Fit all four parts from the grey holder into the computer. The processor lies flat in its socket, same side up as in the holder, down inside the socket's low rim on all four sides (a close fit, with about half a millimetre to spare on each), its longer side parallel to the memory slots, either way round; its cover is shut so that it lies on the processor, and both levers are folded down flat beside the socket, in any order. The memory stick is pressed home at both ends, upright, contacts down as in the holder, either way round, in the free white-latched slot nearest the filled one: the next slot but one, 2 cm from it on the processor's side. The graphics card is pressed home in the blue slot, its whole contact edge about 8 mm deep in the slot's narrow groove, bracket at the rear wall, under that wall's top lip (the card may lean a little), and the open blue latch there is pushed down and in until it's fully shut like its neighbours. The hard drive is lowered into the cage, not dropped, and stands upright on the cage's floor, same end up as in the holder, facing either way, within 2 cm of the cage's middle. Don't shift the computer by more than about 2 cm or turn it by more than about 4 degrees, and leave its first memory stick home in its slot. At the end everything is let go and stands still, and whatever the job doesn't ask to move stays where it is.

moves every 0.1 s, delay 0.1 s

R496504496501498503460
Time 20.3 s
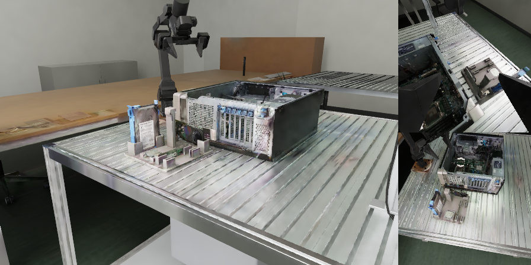C517 R491514518524565428405501470087

R492508493503496506460
R480518485507491511460
R472527479509487515474
R460535476511482515500
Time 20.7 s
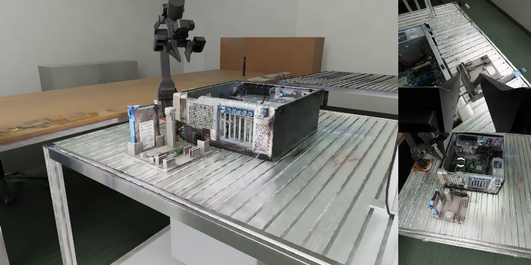C517 R486520514522572434408493461027

R453537477512479513500
R452533482510480508500
R458528487508482505500
R470518492504489502500
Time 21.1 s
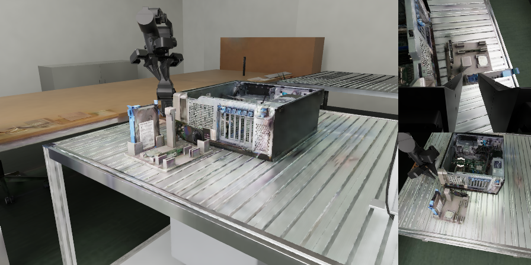C517 R467534506526584453423488437023

R480511496502493500500
R492504498501497499500
R497500499
hold
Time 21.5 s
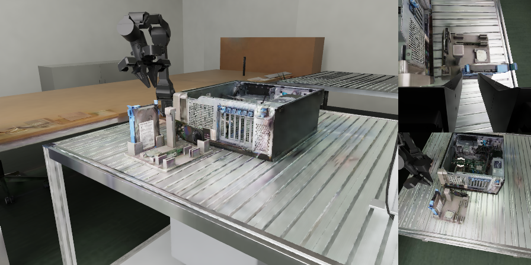C517 R460538504530586458429491430023

hold
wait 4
R501505499
R502510498499500499500
R504518495499501497500
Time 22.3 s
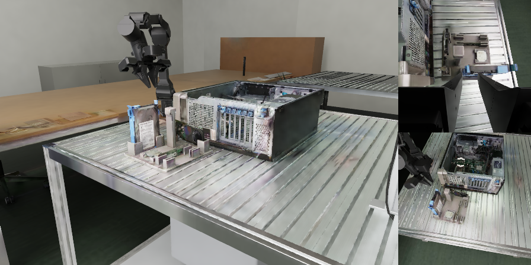C517 R460539504530586458429491430023

R506523494499501496500
R505521494499500497492
R505517495500500499492
R504513495
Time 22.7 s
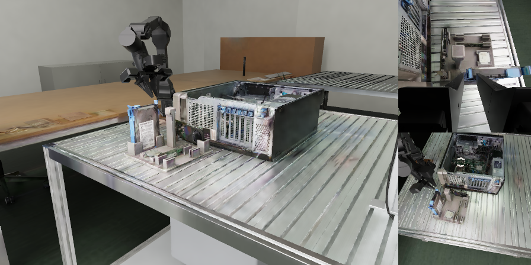C517 R462547502533584456428492431014

R504512495
R502510497
R501507499
R500504500
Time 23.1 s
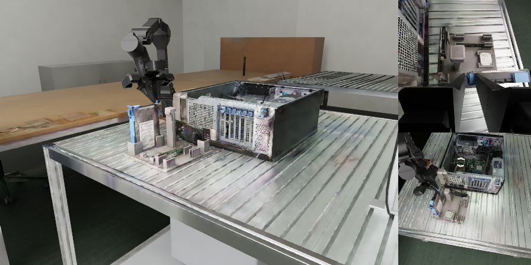C517 R464551500533583456428492431014

R500503501
R500503502
R500503501
R500504501
R500503501
R500503501
R500503501
R500503501501500500486
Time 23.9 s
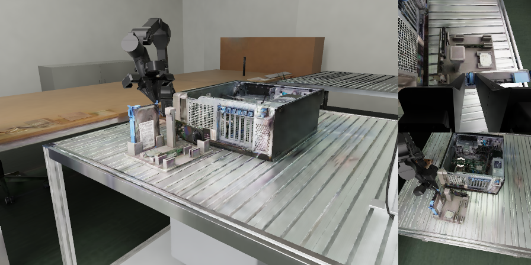C517 R464551500533583455428492431014

R500503501501500500485
R500503501
R499503500
R500502500
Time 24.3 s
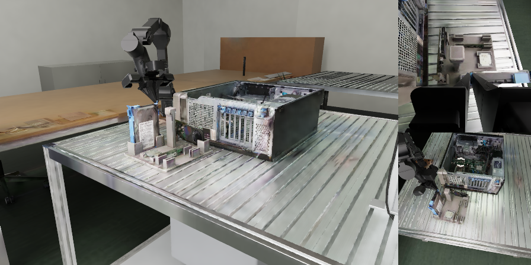C517 R463551500533583455428491431001

R500503501
R501503501
R500503501
R500503501
R500502500
R500502500
R500503501
R500503501
R500502501
R500503501
R500498501
R500492501
R500482501
R500471500
R499460500
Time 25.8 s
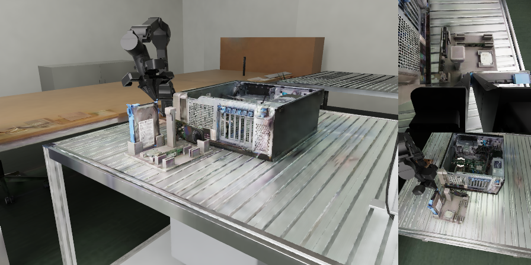C517 R463548501533584458428494431001

R498456501
R492452507499503501499
R485450513499506502499
R484446513497507501499
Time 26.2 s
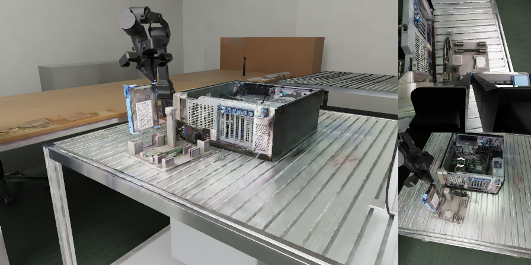C517 R461531502532585457426493433001

R487443510496507500499
R496441503491507497499
R505440498487506495499
R525453494487504495499
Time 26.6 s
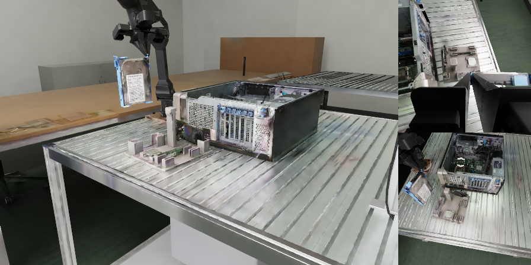C517 R457509505528581448420490441001

R541467493489503495499
R557482495491502495499
R564490498492502494499
R568494504493500493499
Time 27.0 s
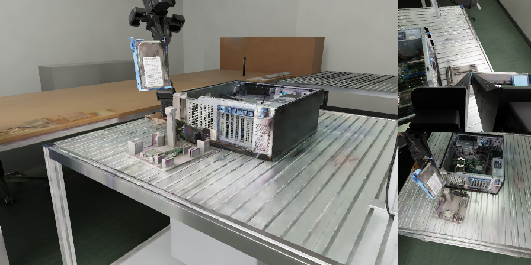C517 R475499503530572437416488446001

R567493508492500492499
R567493513493498492499
R566493515493497492499
R565494518494494494499
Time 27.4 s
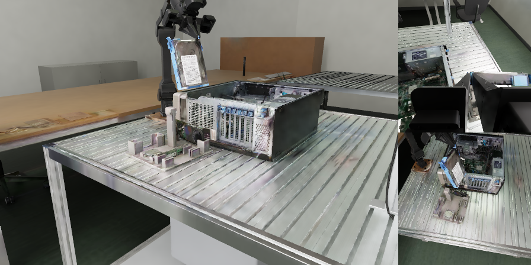C517 R503498506537563432416492446001

R565495521495493495499
R563496524495492496499
R562497527496491497499
R560497531496491497499
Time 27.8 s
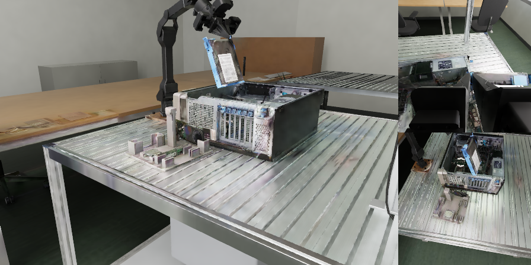C517 R530499514548558433422493438001

R559496535496491496499
R555496539496492496499
R553496542497492496499
R551495544497492495499
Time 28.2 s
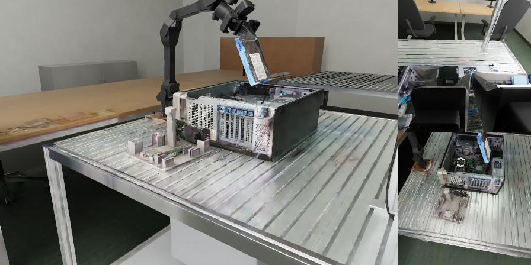C517 R553499528557553438430492429001

R550495544498493495499
R547496537499495496499
R545496529499497497499
R544498520500500498499
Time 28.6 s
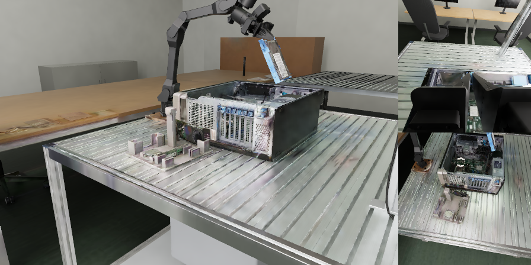C517 R574500545565550442437493423001

R546501517
R541504514501501499499
R536506512501501499499
R523503507
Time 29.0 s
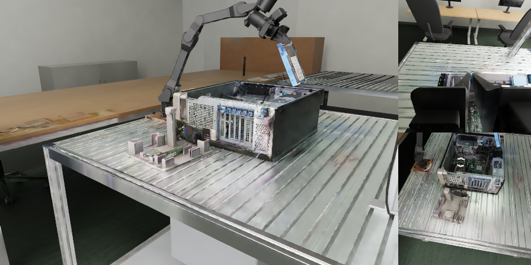C517 R592504551564551443436494423001

R514501506
R505497502
R501494501
R499494500
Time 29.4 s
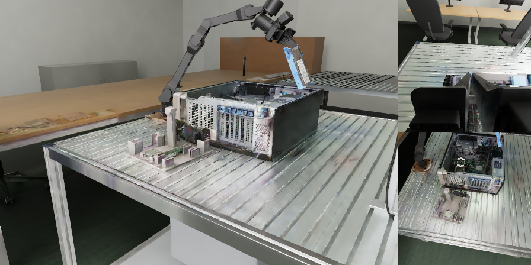C517 R597506553564552443436494424001

R499494499
R499494500
R500494501
R499495500
R499498499
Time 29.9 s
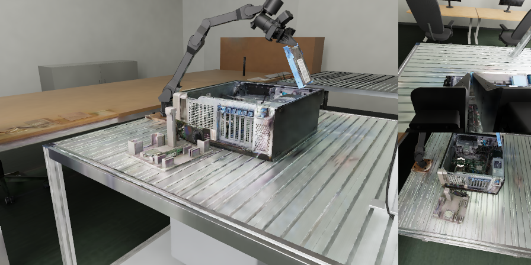C517 R597505553564551442436494424001

hold
hold
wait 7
R500500499503499499499
R499501499507498498499
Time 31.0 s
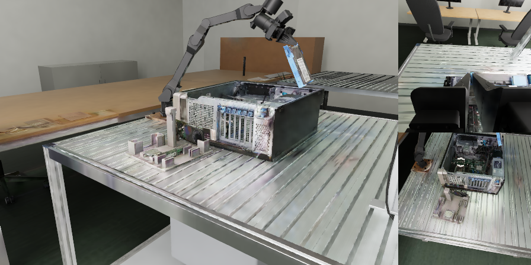C517 R597505553564551443436495424001

R499505499511496498499
R500510498513494498499
R502511497509496500499
R503513496505499501499
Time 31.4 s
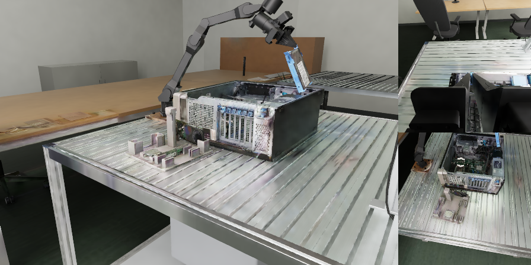C517 R597507552568556453440508421001

R501511497498502504499
R499509497493504506499
R500507498493503505499
R502507500496502503499
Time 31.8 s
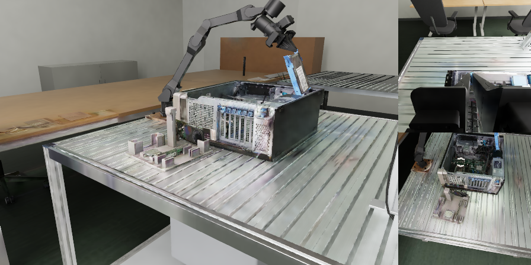C517 R597511551564558450437502422001

R504508501498501503499
R504509501499501503499
R504507501
R503506500499501501499
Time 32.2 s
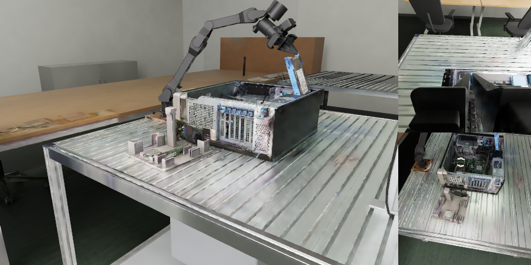C517 R598514551561559447437497423001

R502504499
hold
hold
hold
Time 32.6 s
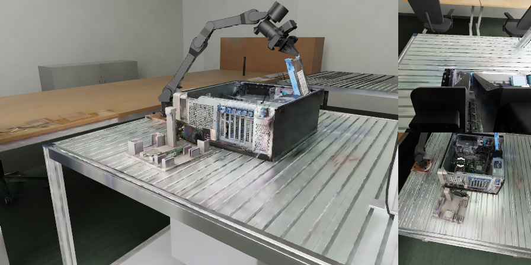C517 R599515551561559446436496423001

hold
R501503500
R504508501500500501499
R507515500499502502499
R510519500498502503499
R512522499499502503499
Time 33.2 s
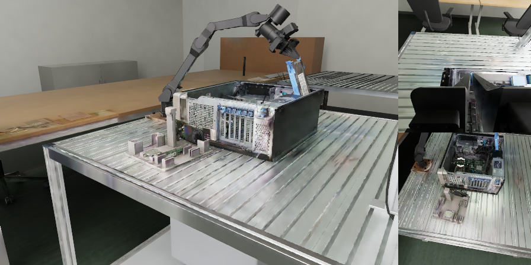C517 R601519551559559445435494424001

R512524499499501503499
R512526498500501503499
R512530496501501503499
R511532497501501504499
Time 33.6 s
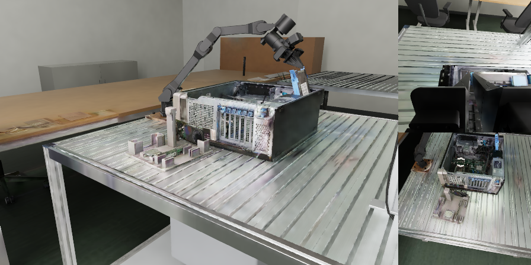C517 R605529550555561444434490425001

R509533496501501504499
R507528496501501503499
R506523497501501502499
R504517497501501502499
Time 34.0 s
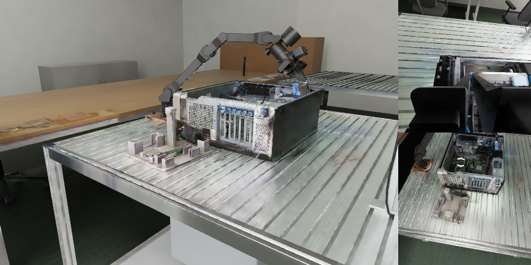C517 R609542549552565444434488426001

R503515498501500502499
R504512496
R506510493500500499499
R509508492498500498499
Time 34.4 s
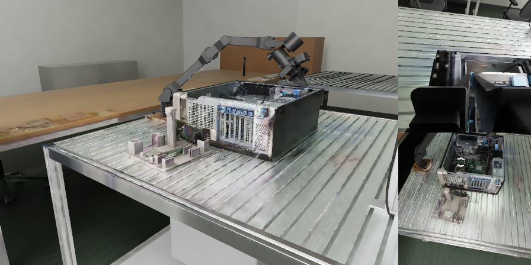C517 R610547548551566445434488426001

R510507492498500497499
R509506492498500497499
R507507493
R503507496
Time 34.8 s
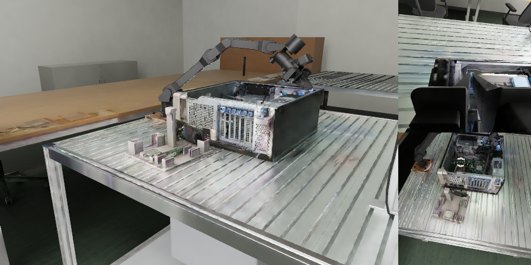C517 R614548545554561443434489426001

R501506499
R500506501
R500506500
R500506500
R500506500
R500505500
R500505500
R500503500500500501514
R499501500499500501512
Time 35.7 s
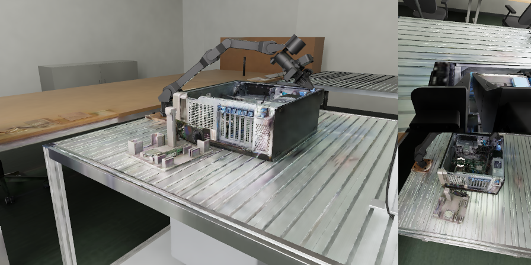C517 R615548544555560442434489426001

R500502500500500501510
R501502502
hold
hold
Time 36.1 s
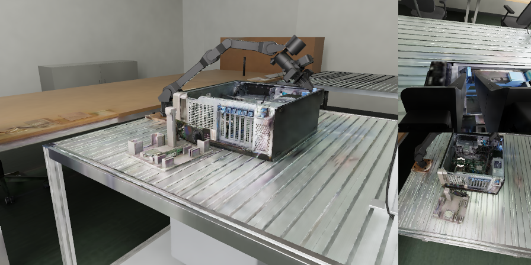C517 R614548543554560441433488426012

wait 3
R502501500499499499500
R503498498
R504500497498500498500
R505499495498500497500
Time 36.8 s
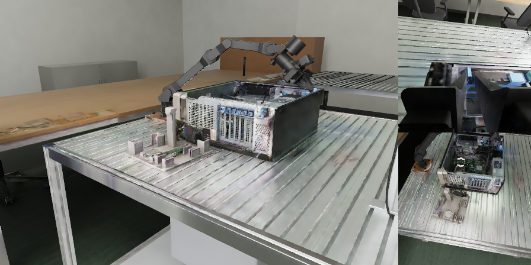C517 R615548543555559441434488426011

R503502497498500498500
R503502497
R503501498499500498489
R501501499500500499489
